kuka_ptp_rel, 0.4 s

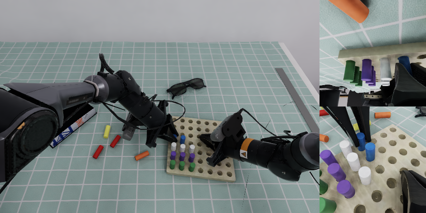R joints 16 109 -28 -37 -46 10, 331 -114 25, 58 60 -55, 71 -70 -1, 0. L joints -30 123 -84 -48 56 -73, 330 -19 39, -16 -61 -77, 97 -26 0, 12. Camera 25 32 554, 63 -2 -78, -2 -100 2

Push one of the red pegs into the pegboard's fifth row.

R: PTP_REL {A1 0.07, A2 -0.03, A3 0.07, A4 0.11, A5 -0.03, A6 -0.06}
L: PTP_REL {A1 0.13, A2 -0.03, A3 0.39, A4 -0.44, A5 -0.24, A6 0.70}
L: GRIP(26.7)
